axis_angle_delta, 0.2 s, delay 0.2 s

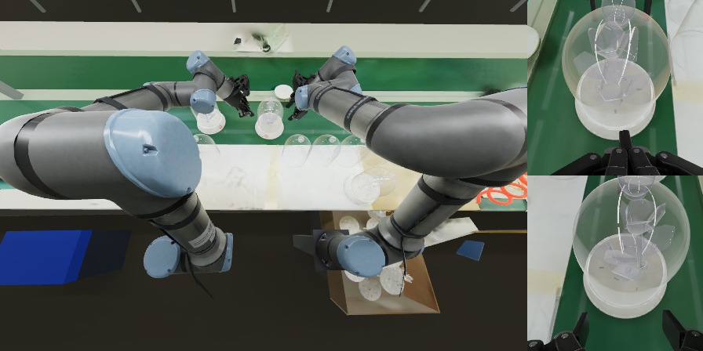R 626 -126 110, -5 53 -85, 100 9 -1, 76. L 610 55 119, 4 -53 -85, -100 -9 1, 0. Camera 71 -1 755, 33 0 -94, 0 -100 1

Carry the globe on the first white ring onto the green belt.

right position: -3.9 -4.9 10.3; rotation: 0.48 -0.87 -0.01 0.4; gripper: 7.5
left position: -3.7 -4.4 10.2; rotation: 0.03 -1.00 0.03 0.3; gripper: 0.0
